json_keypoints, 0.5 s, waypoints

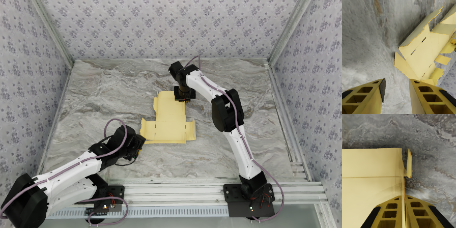R 449 -61 27, 17 -3 -99, -4 -100 3, 1. L 193 140 59, 48 -41 -77, 63 -45 63, 30. Camera -186 15 942, 52 -1 -86, -1 -100 0
{"right": {"points": [429.2, -56.9, 145.0, 449.6, -50.3, 26.5, 448.8, -71.4, 27.0]}, "left": {"points": [135.8, 189.7, 151.9, 209.4, 128.8, 75.0, 177.4, 151.3, 43.1]}}

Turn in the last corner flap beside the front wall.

{"right": {"points": [429.5, -58.3, 145.6, 449.0, -51.2, 27.0, 448.3, -71.2, 27.4]}, "left": {"points": [132.9, 193.7, 138.7, 213.1, 129.5, 71.6, 179.1, 144.7, 36.1]}}
